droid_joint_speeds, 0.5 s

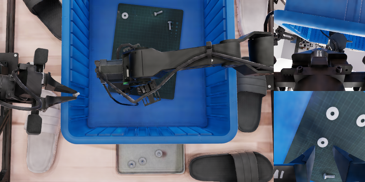R joints 3 133 109 -65 0 -18, -24 -7 39, 0 1 -100, 94 35 0, 31. L joints -27 51 42 -18 -19 -21, -88 158 255, -8 -90 -43, 98 -1 -17, 10. Camera -118 -7 861, 6 2 -100, 0 -100 -2

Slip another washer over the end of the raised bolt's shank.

[0.01, 0.02, -0.06, 0.08, 0.00, 0.00, 0.60, 0.00, 0.00, 0.00, 0.00, 0.00, 0.00, 1.00]
